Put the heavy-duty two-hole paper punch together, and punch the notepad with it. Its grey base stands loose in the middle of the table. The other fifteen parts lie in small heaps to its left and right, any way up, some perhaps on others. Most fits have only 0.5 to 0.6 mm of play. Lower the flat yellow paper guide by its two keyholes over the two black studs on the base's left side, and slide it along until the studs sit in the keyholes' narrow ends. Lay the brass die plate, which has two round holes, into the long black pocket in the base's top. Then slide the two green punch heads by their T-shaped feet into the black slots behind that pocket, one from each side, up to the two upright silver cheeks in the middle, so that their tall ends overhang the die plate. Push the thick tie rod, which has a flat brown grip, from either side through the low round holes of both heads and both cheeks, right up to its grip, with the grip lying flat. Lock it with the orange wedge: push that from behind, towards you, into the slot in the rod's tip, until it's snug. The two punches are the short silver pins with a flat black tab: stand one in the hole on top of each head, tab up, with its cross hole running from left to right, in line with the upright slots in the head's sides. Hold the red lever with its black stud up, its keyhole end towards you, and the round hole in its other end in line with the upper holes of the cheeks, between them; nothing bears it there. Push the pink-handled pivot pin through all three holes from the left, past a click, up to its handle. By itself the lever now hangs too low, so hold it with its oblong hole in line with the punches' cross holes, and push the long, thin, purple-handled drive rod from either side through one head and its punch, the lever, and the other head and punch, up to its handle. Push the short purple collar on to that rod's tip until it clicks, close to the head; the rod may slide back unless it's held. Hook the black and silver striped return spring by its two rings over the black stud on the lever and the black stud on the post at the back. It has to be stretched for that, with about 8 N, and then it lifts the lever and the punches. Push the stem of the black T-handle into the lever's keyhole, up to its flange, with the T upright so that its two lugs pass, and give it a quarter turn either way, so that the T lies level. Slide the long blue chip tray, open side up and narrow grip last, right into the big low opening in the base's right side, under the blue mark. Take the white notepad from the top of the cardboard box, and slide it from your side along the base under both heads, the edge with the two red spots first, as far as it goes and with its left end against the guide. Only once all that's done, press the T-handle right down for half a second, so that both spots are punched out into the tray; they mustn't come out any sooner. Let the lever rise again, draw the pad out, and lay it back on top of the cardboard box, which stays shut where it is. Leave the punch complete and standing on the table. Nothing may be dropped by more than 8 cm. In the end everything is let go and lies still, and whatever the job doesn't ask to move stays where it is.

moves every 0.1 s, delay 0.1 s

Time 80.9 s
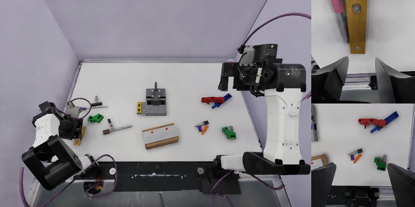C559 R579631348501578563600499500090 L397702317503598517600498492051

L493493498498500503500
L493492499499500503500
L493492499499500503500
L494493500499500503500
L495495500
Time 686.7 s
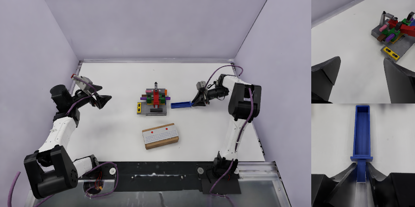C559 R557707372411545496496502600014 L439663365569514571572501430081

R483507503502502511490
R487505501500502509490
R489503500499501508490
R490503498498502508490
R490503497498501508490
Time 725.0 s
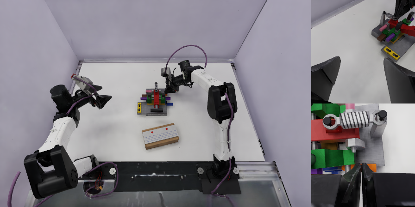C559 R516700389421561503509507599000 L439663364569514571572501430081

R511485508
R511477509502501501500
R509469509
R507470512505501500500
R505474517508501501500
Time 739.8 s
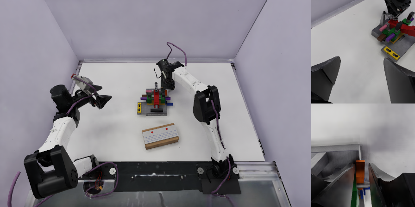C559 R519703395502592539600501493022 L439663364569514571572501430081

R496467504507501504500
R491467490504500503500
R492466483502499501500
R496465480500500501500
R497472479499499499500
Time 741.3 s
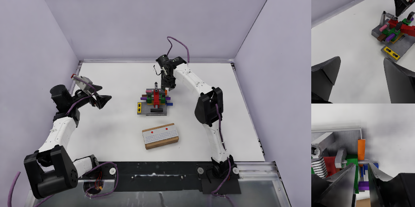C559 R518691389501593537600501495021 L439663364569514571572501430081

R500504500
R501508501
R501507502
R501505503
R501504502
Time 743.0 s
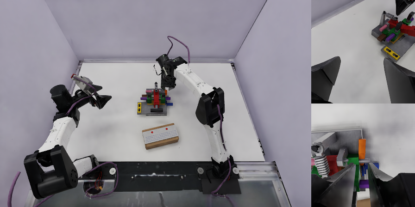C559 R518691389501592539600501494021 L439663364569514571572501430081

hold
R500498500
R500497500
R500497500
R515482488492489499540
R530466476485478498540
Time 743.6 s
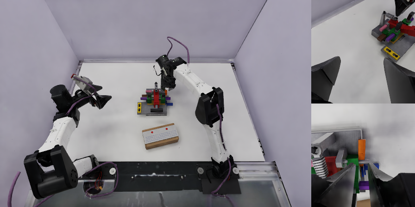C559 R518692389502592538600501494026 L439663364569514571572501430081

R532448466485465501540
R533441459486457505526
R529459448484452507521
R522465442485449511510
R517470440488449516500
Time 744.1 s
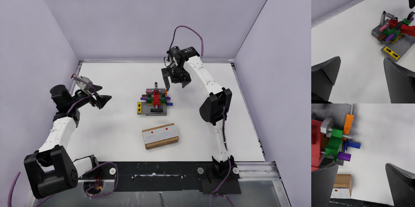C559 R530679381491597522596503529083 L439663364569514571572501430081

R515477439490449519500
R511485446495450523500
R506489452499451527500
R501492454503453531500
R497493456507454535500
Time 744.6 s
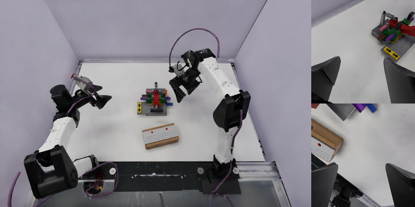C559 R539676363469595497566524572083 L439663364569514571572501430081

R493495455511457538500
R490495456513459541500
R486495458517463544500
R484494460520467546500
R482494462523471547500
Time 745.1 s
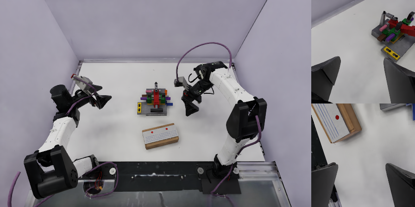C559 R542680347442579481517535592083 L439663364569514571572501430081

R480492464526475548500
R479490469528481547500
R479490471529486546500
R481495479524492539500
R482501485520496533500
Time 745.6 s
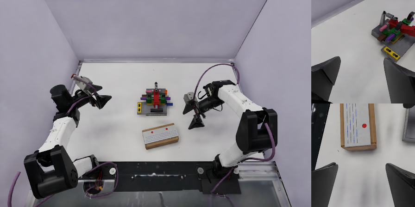C559 R540684333419553477481512597083 L439663364569514571572501430081

R477503487510497524500
R472504485501498517500
R475496489499499513500
R480492491498500511500
R489488495497502510500
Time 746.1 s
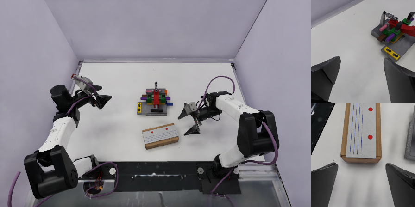C559 R534690328412542476474499596083 L439663364569514571572501430081

R492487494497502509500
R493487493496502509500
R493488493496502509500
R494488493496502508500
R495490494497502506500
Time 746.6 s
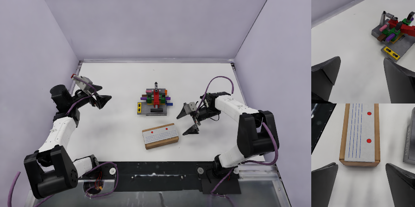C559 R533689328411539477474499597083 L439663364569514571572501430081

R496492496498501504500
R498495498498501503500
hold
hold
R500502499
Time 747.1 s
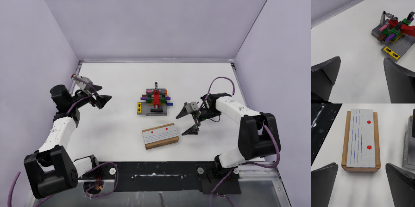C559 R532686327408533478476498597083 L439663364569514571572501430081

R500503499
R501503499
R501503499
R501503499
R501503499
R501503500
R501502500
R500502500
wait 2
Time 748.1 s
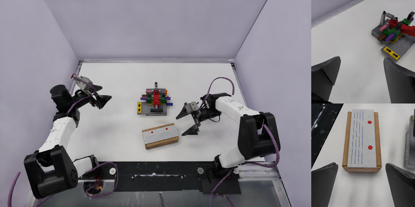C559 R532686327408533477476500597083 L439663364569514571572501430081

hold
R496510499
R493517497499499499500
R491519497
R489517501
R490514505503500500500
R490512506504500500500
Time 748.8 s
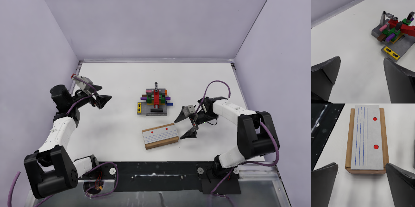C559 R530692324409533475475504597083 L439663364569514571572501430081

R492508507504500500500
R493507507504500500500
R494507506504500500500
R494509504503500500500
R493509503503500500500
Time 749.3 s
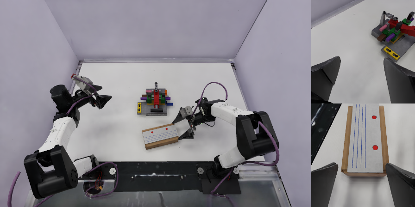C559 R528695324409534476475504597083 L439663364569514571572501430081

R493508504503500500500
R494505506504500501500
R496503507504500501500
R497502506504500501500
R498501505503500500500
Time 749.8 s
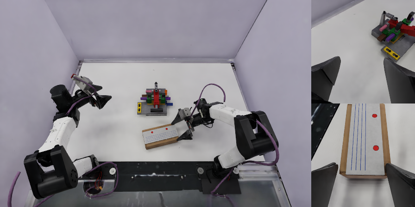C559 R526697324409534476475504597083 L439663364569514571572501430081

R498500504503500500500
R498500504503500500500
R498500504503500500500
R499500503
hold
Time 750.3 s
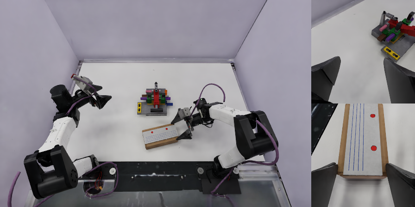C559 R526697325409534476476502597083 L439663364569514571572501430081

hold
hold
R500500499500500500460
R500500499500500500460
R500500499500500500460
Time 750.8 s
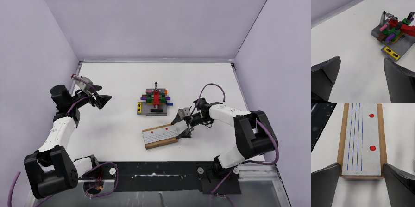C559 R526697325409534477476501597070 L439663364569514571572501430081

R500500499500500500460
R500500499500500500460
R500500499500500500460
hold
hold
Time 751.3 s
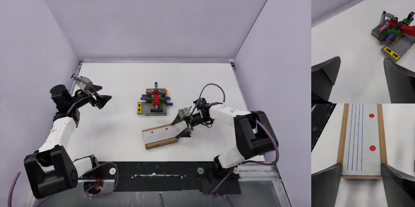C559 R526697325409534477476501597066 L439663364569514571572501430081

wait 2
R500482499502499500490
R500464499503499501490
R504454509502504499490
R507449522502509499490
R502467552504515500490
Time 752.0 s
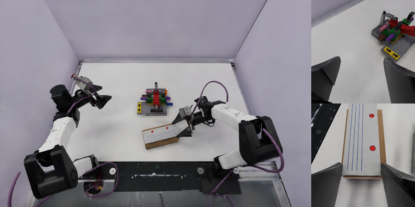C559 R526690325409535478476499597066 L439663364569514571572501430081

R497487576505519501490
R494510576503519502490
R492523571502517504490
R493518560504513505490
R493510552506509505490
